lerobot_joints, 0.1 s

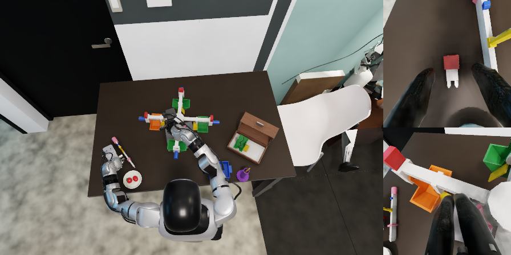R joints -88 -2 32 52 66 52 -23, 439 84 206, 68 36 -64, 45 -89 -3, 0. L joints -28 60 -2 28 -82 65 37, 303 361 43, 38 25 -89, 53 -85 -1, 47. Camera -102 -7 1198, 45 -2 -89, -4 -100 1
{"right_j1.pos": -88.3, "right_j2.pos": -2.3, "right_j3.pos": 31.6, "right_j4.pos": 52.0, "right_j5.pos": 66.4, "right_j6.pos": 51.5, "right_j7.pos": -22.7, "right_grip.pos": 0, "left_j1.pos": -28.0, "left_j2.pos": 59.9, "left_j3.pos": -1.9, "left_j4.pos": 27.7, "left_j5.pos": -81.6, "left_j6.pos": 64.9, "left_j7.pos": 37.5, "left_grip.pos": 66}

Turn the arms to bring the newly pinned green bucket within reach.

{"right_j1.pos": -89.0, "right_j2.pos": -5.7, "right_j3.pos": 27.1, "right_j4.pos": 43.1, "right_j5.pos": 70.9, "right_j6.pos": 57.5, "right_j7.pos": -31.9, "right_grip.pos": 0, "left_j1.pos": -28.0, "left_j2.pos": 59.9, "left_j3.pos": -1.9, "left_j4.pos": 27.7, "left_j5.pos": -81.6, "left_j6.pos": 64.9, "left_j7.pos": 37.5, "left_grip.pos": 65}
